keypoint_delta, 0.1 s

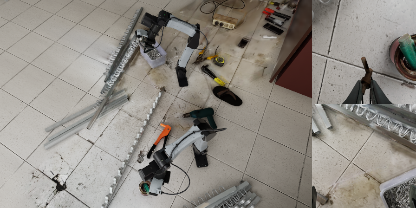R -77 977 1079, -48 87 -6, -12 1 99, 98. L 21 1147 225, 3 95 -31, -97 10 21, 11. Camera 1282, 0 85 53, 100 0 0

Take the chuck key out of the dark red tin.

L524512497496505528480508519
